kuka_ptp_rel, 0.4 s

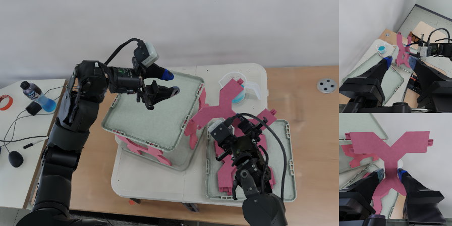R joints 0 33 -10 107 0 17 -25, 368 -149 238, 88 28 -39, 47 -71 53, 32. L joints -67 -22 35 83 -76 -16 76, 382 -18 403, 31 -75 -58, -89 -45 10, 42. Camera -3 -203 993, 44 27 -86, 14 -96 -23

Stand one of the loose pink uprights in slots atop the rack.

R: PTP_REL {A1 3.42, A2 4.55, A3 -1.68, A4 -3.48, A5 -5.98, A6 0.82, A7 17.34}
R: GRIP(0.0)
